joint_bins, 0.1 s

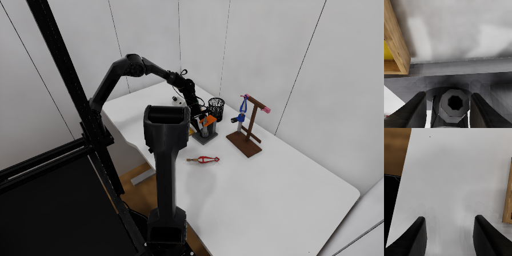R joints 50 110 -55 61 29 -101, 175 54 49, -11 56 -82, 99 17 -1, 36. L joints -17 130 -91 -48 54 -72, 406 44 32, -4 -61 -79, 100 -8 1, 31. Camera -83 -512 696, 46 59 -67, 79 -61 0

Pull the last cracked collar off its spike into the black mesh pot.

128 128 128 128 128 128 94 128 128 128 128 128 128 78
